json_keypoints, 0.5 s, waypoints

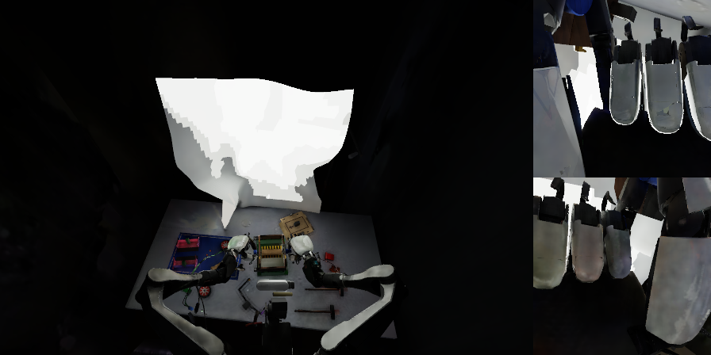R 426 -111 78, 16 77 -62, -97 -1 -25, 15, tips 44 92 67, 46 51 73, 26 76 6, 41 75 -7, 54 72 -21. L 427 59 73, 3 -94 -34, 100 3 1, 22, tips 45 -94 67, 45 -46 69, 25 -71 7, 30 -78 -18, 50 -69 -22. Camera -42 23 1209, 64 -3 -77, -3 -100 1
{"right": {"points": [407.4, -203.4, 152.5, 443.2, -111.0, 82.7, 409.6, -111.1, 73.8], "thumb": [44.1, 92.3, 67.2], "index": [46.4, 51.0, 73.3], "middle": [26.0, 75.7, 6.5], "ring": [40.7, 74.6, -7.5], "little": [54.3, 72.2, -21.3]}, "left": {"points": [423.3, 171.4, 113.3, 448.1, 59.2, 72.8, 406.5, 57.8, 72.5], "thumb": [45.4, -94.4, 67.0], "index": [44.5, -46.2, 69.0], "middle": [25.4, -71.1, 6.6], "ring": [30.0, -77.8, -17.6], "little": [50.4, -68.9, -21.7]}}

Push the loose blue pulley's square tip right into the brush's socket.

{"right": {"points": [407.5, -203.8, 151.2, 436.2, -111.1, 79.9, 416.9, -111.2, 74.8], "thumb": [44.1, 92.7, 67.3], "index": [46.4, 50.8, 73.4]}, "left": {"points": [421.2, 174.0, 112.8, 436.3, 61.7, 72.1, 416.3, 60.8, 71.9]}}
